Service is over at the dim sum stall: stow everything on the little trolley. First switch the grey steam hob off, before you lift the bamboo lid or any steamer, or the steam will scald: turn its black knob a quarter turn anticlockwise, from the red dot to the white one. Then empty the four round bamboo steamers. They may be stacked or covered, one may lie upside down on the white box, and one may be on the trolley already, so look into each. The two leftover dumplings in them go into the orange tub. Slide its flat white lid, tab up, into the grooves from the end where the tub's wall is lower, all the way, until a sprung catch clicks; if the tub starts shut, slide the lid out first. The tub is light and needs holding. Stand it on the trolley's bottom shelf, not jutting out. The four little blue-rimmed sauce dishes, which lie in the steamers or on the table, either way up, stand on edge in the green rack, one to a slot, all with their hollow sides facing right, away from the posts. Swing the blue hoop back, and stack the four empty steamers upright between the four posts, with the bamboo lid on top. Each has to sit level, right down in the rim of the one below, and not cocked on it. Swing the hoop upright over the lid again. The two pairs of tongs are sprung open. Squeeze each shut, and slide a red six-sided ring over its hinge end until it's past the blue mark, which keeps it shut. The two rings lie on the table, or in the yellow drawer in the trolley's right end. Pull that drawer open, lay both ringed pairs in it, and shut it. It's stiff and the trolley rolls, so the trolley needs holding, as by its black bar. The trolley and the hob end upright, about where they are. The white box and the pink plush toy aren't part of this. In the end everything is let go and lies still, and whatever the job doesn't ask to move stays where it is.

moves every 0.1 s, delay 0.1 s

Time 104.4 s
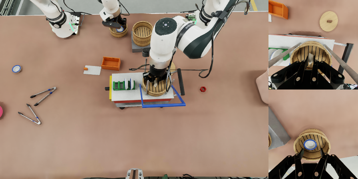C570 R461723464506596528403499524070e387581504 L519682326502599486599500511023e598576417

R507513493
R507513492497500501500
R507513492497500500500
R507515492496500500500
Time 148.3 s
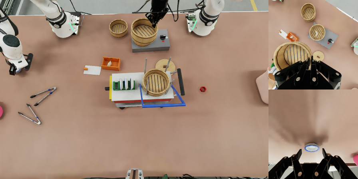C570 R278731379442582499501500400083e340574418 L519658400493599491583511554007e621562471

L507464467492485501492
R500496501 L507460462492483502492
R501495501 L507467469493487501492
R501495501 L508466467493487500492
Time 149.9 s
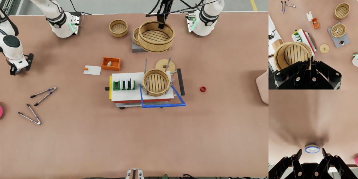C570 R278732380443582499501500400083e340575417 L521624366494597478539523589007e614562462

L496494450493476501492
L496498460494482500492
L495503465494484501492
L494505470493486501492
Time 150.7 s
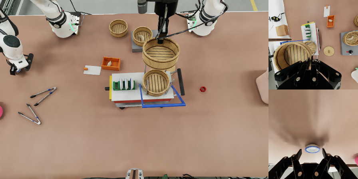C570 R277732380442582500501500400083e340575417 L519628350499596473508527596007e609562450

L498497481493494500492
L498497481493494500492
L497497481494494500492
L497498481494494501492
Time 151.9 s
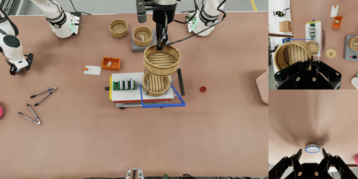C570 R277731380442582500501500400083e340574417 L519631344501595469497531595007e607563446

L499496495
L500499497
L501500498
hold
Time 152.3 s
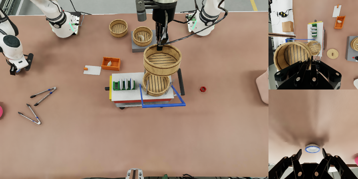C570 R277731380442582500501500400083e340574417 L518629343501594466496534594007e607563446

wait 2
R500501499 L500508500
R499502498 L500515499
R499502498 L501523499
R499502498 L502529500
R499502498 L504529502
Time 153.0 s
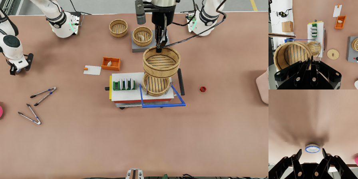C570 R277731380442582500501500400083e340574417 L518633342501594466496534594007e607563445

R499502498 L505525505
R499502498 L506518508
R499502498 L506511510
R499502498 L506506511500500500492
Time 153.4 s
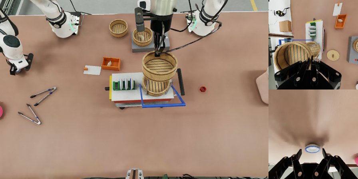C570 R277731380442582500501500400083e340574417 L517640342501594467496533594007e607563444

R499502498 L506504512502500500492
R500503499 L507501510506500500492
R500503500 L507500509511500501492
R500503500 L506500509516500501492
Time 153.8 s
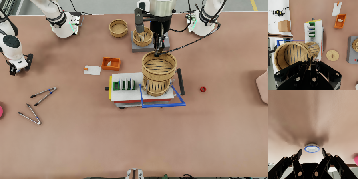C570 R277731380442582499501500400083e340574417 L517641343501595468496532595007e606564443

R500503500 L504498506519501501492
R500503500 L501498503521502502492
R500503500 L498499502522502502492
R500503500 L497500501520502502492
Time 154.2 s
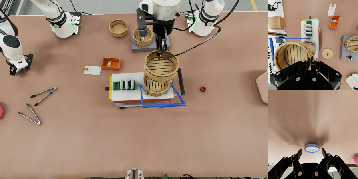C570 R277731380442582499501500400083e340575417 L520641344501598482495518598007e606565439

R501502500 L496501501518502502492
L496507501513502502492
L497513501509503502492
L498525502506503502492
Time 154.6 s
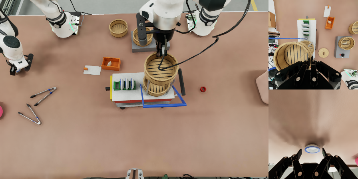C570 R277732380442582500501501400083e340575417 L519642343501600496494504600007e603567431

L499535502504503502492
L499544503503503503492
L500546503503503503492
L502537503502502502492
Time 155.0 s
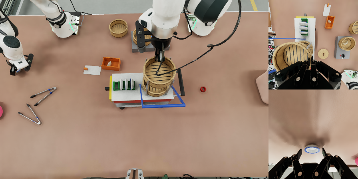C570 R277732380442582500502501400083e340575417 L518651343501600498495502600007e603569428

L503531504502502502492
L503524504
L504520504
L504517504
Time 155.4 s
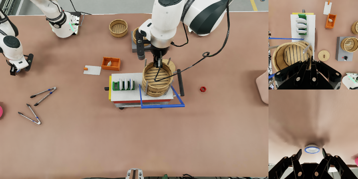C570 R277732380442582500501501400083e340575417 L518660342500600500495500600007e602570426

L504515504
L504513504
L504512504
L505510504
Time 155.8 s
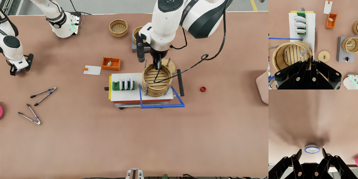C570 R277732380442582500501500400083e340575417 L518665342499600500495500600007e602570425

L505510504
L505510504
L505509504
L505507504
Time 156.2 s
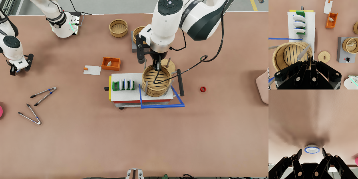C570 R277732380442582500501500400083e340575417 L517667343499600500495500600007e602570424

L506504503
L506503503
L505502503
L505502503
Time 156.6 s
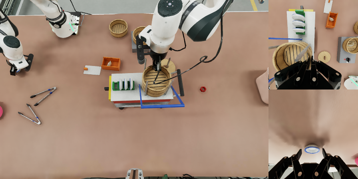C570 R277732380442582500501500400083e340575417 L518668343499600500495500600007e602570424

L505502503
L505502503
L504501504
L503501503
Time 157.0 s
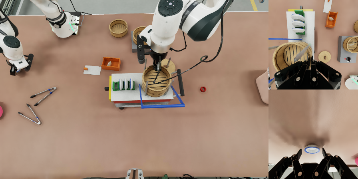C570 R277732380442582500501500400083e340575417 L518668343499600500497500600007e602570425

L502501503
L500501503
L498501503
L497501503
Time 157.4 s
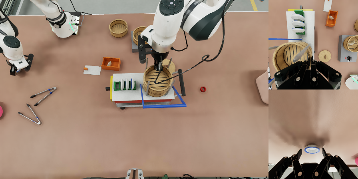C570 R277732380442582500501500400083e340575417 L519668343500600499497501600007e602570426

L497501503
L497501503
L497501503
L497501503
L498501502
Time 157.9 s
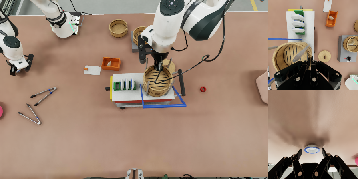C570 R277732380442582500501500400083e340575417 L519668343499600500496500600007e602570426

L498501502
L498501502
R500500500500500500460 L498501502500500500519
R500500500500500500460 L499501502500500500519
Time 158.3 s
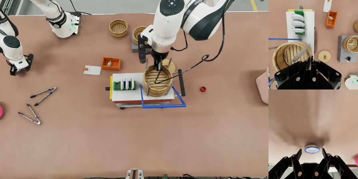C570 R277732380442582500501500400083e340575417 L519668343499600500496500600007e602570426

R500500500500500500460 L499501501500500500519
R500500500500500500460 L500500499500500499509
R500500500500500500460 L500496495
R500500500500500500460 L501495493
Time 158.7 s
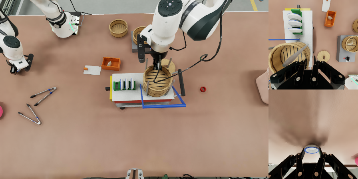C570 R277732380442582500501500400060e340575417 L519670345499600501497499600026e602570426

R500500500500500500460 L501495493
L501496493
L501497494
L501498496
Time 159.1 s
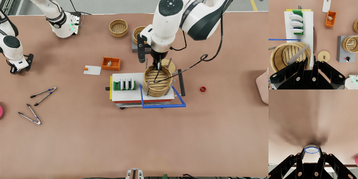C570 R277732380442582500501500400060e340575417 L518669344499600501497499600027e602570426

L501500498
L501501499
L501502499
R500490500 L500492499
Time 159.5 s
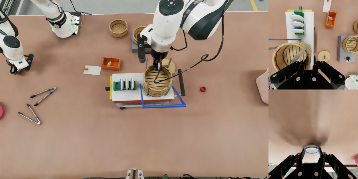C570 R277732380442582500501500400060e340575417 L519668344499600500497500600027e602570426

R500480500 L500482499
R507466498500500498490 L499464500
R516455499501500496490 L499450501
R527458499501500494490 L499444502
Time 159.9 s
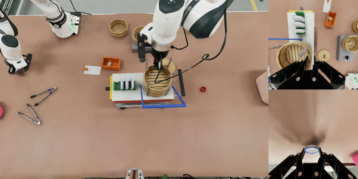C570 R277728378443582499501500400060e341573420 L519663343500600501496499600027e602570426

R535465500501500493490 L500442504
R533477504501501493490 L500452506
R536484503502501492490 L497458511500500502500
R539487500503501491490 L494463516501499502500
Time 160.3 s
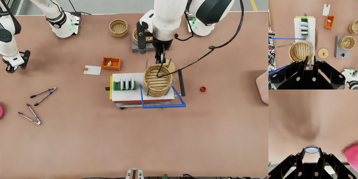C570 R286719375448586497502498400060e345567432 L519647342501600499496501600027e602569428

R543486497503500490490 L490477524501497502500
R545484494503500490490 L487488531501496502500
R546483494502499489490 L484504538501494502500
R546482495502499489490 L484514543502493502500
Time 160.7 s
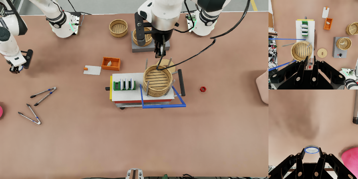C570 R298716372457590499501499400060e348564438 L517641345501600499493501600027e602568430

R545482496502499489490 L485522546502493502500
R545482496502500489490 L486525546501493503500
R546483495502500488490 L487525546500492503500
R547483494501499488490 L488525546499491503500
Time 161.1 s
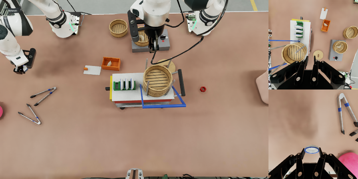C570 R312712368466594499501500400060e350563444 L511647356502600501487499599027e602567432

R547484493501499488490 L489524546499491502500
R546484493501499488490 L489524546499491502500
R546484493501499487490 L489524545499492502500
R546483492501499487490 L489524545499492503500
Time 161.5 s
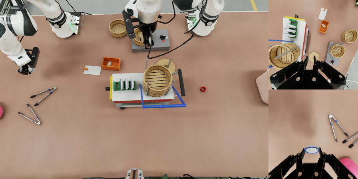C570 R325708365476597500501500400060e352562449 L507654367502600501479500598027e601566436

R546482490501499487490 L489524544499491503500
R546482488501499488490 L489524544500491503500
R546481486501499488490 L490523544500491503509
R546481484501499487490 L490523543500491503509
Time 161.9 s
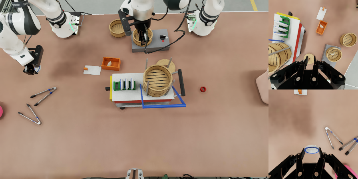C570 R339704363487599500501500400060e353561452 L502662378502600500472500596027e601566438

R546481484501499487490 L490524543499491503509
R546481483501499487490 L490524543499491502500
R547481483500499487490 L490524543499491502500
R548482483500499487490 L489525541499491502500
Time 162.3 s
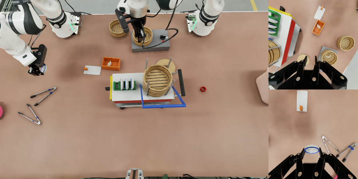C570 R352700359497600501501501400060e353561453 L497669390502600501464500593035e599566440

R548482484500499486490 L488526539499492502500
R548481484501498486490 L488527538499492502500
R548481483501498486490 L487529537499492501500
R549481482500499486490 L487530536499492501500
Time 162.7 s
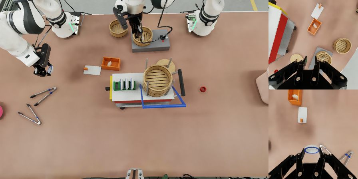C570 R366696356508600501501501400060e354561453 L493676401501600501456500590035e598566441

R549482481500499486490 L486530536499492501500
R549484481500499486490 L486530536499492501500
R549484480501498487490 L486530536499492501500
R549486479501498487490 L485529536499492502500
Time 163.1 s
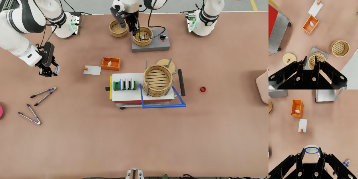C570 R379691353520598500501500400060e354561453 L489684412502600501449500586035e594568439

R549487477501499487490 L485529537499492502500
R549489476501499487490 L486529537499493502500
R549490475501499487490 L486529537499493501500
R550491475500499487490 L486529537500492501500
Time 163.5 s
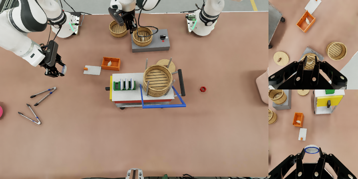C570 R393686350531595501501500400060e356561451 L484691423501600500442501582035e589570437

R550491475500499487490 L486528537500492501500
R551491475500498487490 L484528536500492502500
R551490475501498487490 L483526533500493502500
R552489474500499486490 L483525532500493502500
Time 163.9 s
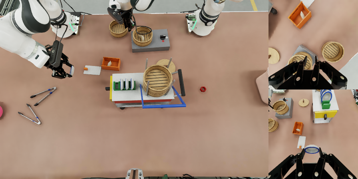C570 R406682346541591501501501400060e358562448 L481700434502600500436501577035e584573436

R542492476500499489490 L486519524500494501500
R542493475500499489490 L487517521499495501500
R545492475500499488490 L487516519499495502500
R549490474500499486490 L486516520499495502500
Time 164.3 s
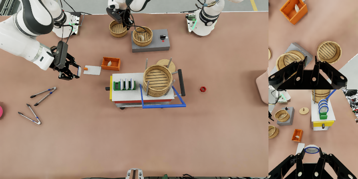C570 R418678343549587502501501400060e361563444 L477706442502600501432501573035e578577435

R552489473499499486490 L488515520500495502500
R553489473499499486490 L489513518500496502500
R553490473499499486490 L490512515500496502500
R554490473499499486490 L492508510499497502500
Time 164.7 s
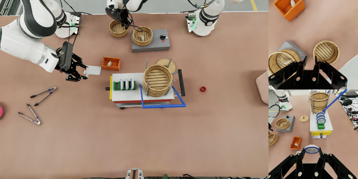C570 R431674339559581502502501400060e364564440 L475710448502600501429501570035e574579435

R554490472499499486490 L495504506
R553490471499499486490 L496502503
R554490471499499486490 L497500501
R554490471499500486490 L498500501
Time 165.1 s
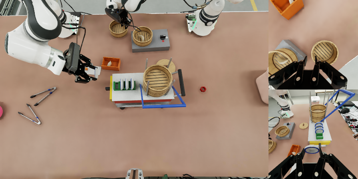C570 R445670336567574503503501400060e368565435 L474711450502600500428501569035e572581436

R554490471499500486490 L498500501
R551495472499500487490
R547499473499500487490
R541503475499500489490
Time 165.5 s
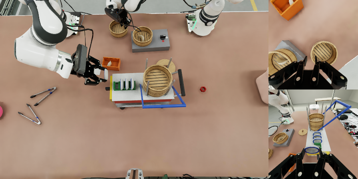C570 R458666332574567503503502400060e372568430 L473711450500600500427500569035e572581436

R534505476499500490490 L502500500
R529505478498500491490 L503500499
R525503479498500492490 L503500499
R519505482498501493490 L503500499
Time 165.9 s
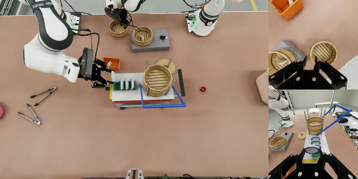C570 R466667329578562504504502400060e376570426 L472711450500600500427500569035e572581436

R514507483498501494490 L503499500
R511510485498501495490 L502499500
R510511485498501495490 L502498499
R510512485498501495490 L501498499
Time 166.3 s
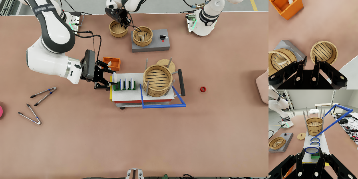C570 R468668329579561504504502400060e377572424 L473712450500600500427500569035e572581436

R509511485498501495490 L501497499
R509508485498501496490 L501498499
R509505485498501496490 L501498499
R509503485498501496490
